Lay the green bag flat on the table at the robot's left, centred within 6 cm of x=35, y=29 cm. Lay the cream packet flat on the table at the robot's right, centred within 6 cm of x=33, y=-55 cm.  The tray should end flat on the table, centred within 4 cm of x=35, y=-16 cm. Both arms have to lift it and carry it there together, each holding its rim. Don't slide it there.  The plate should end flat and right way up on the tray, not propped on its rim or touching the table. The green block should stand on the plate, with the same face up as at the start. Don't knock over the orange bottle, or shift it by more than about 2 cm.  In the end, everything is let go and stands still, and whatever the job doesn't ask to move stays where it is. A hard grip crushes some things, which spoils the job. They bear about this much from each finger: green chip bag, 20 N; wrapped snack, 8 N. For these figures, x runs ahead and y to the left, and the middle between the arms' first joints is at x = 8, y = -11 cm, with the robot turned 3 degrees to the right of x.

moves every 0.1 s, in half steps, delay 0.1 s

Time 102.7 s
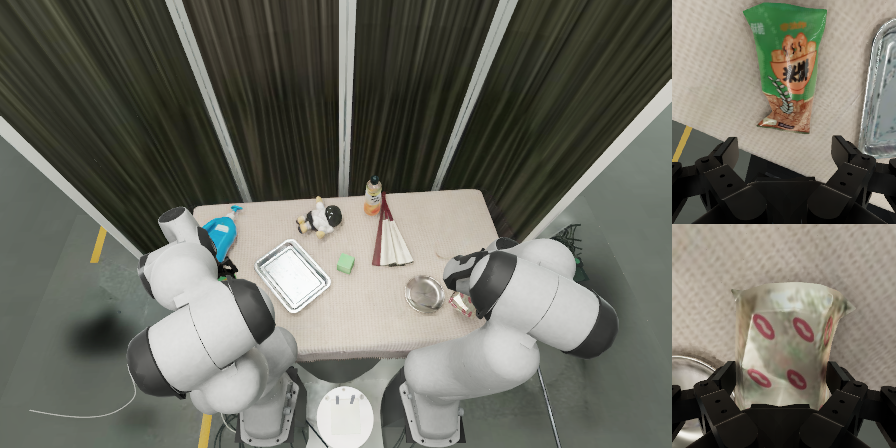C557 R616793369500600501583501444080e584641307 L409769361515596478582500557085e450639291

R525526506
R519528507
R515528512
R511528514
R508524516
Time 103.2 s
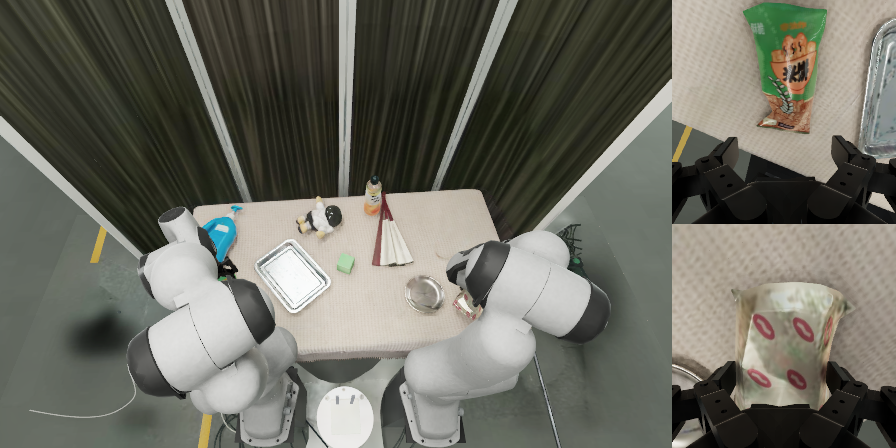C557 R618797368498600500583501444080e583642313 L409769361515596478582500557085e450639291

R507524515
R507524515
R507520515
R507516512
R509510511502498496505
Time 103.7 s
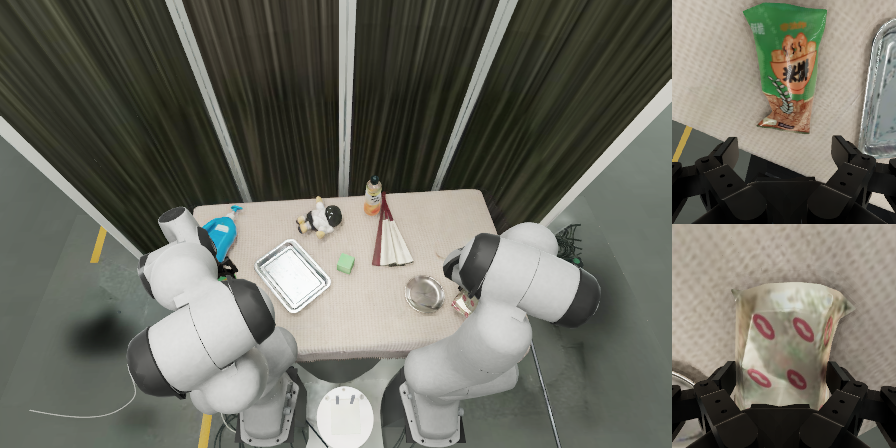C557 R618800368498600499583501444080e582643318 L409769361515596478582500557085e450639291

R511508510502498496505
R511506510
R509506511
R508506509
R506504506
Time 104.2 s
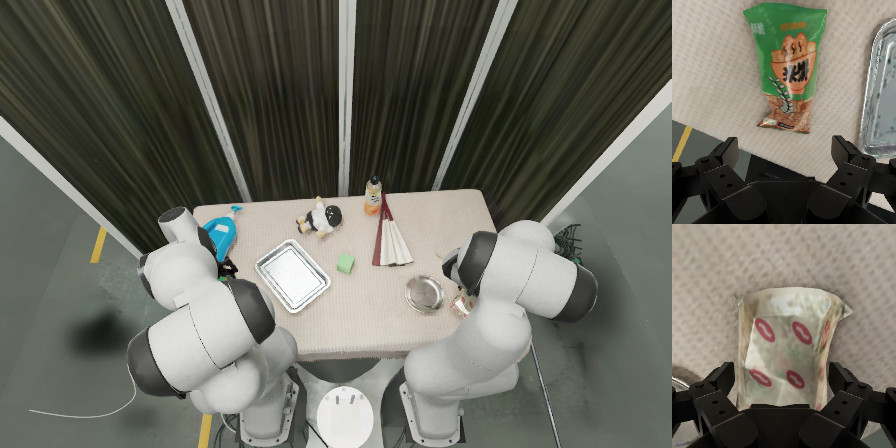C557 R619800369500600500583501445085e582644320 L409769361515596478582500557085e450639291

R504504502
hold
hold
hold
hold
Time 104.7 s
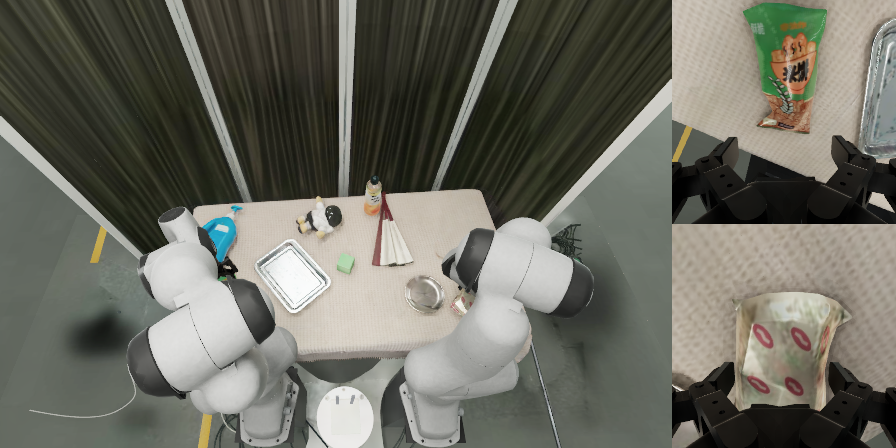C557 R620801370500600500584500445085e582644319 L409769361515596478582500557085e450639291

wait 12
R497474499
R497450499
R493424497
R485404495
R454410498497502499460
R432420500495502491460
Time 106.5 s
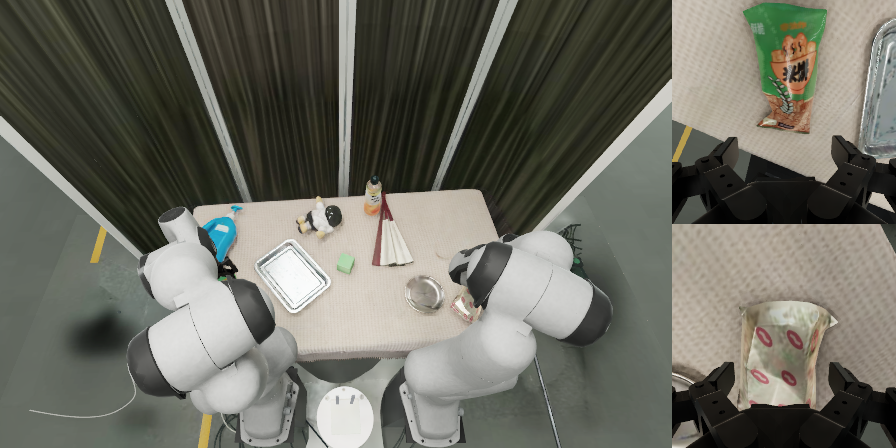C557 R621792371502600500584498446083e584642309 L409769361515596478582500557085e450639291

R437448497495502491460
R427476496489500486460
R424498495485500479460
R416508498480498472469
R435512498484500477479
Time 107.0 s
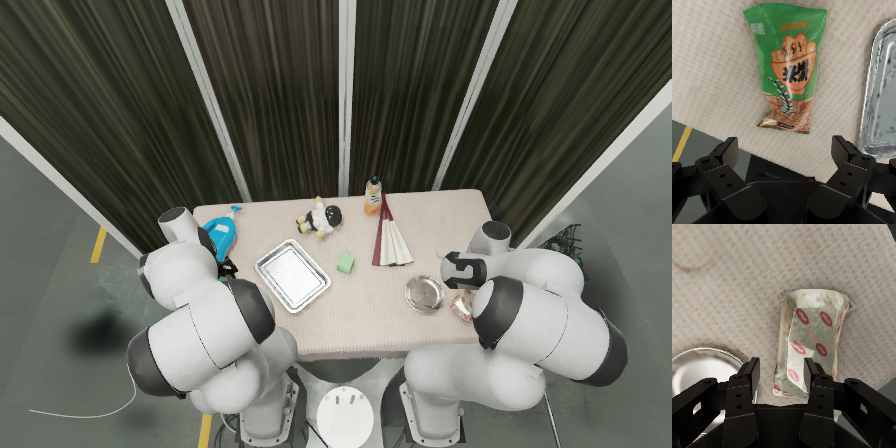C557 R606783374510599496585489448030e581640296 L409769361515596478582500557085e450639291

R434512500483500476489
R436514502482500474500
R428516509478498469500
R442514512483498473500
R441514518482498471500
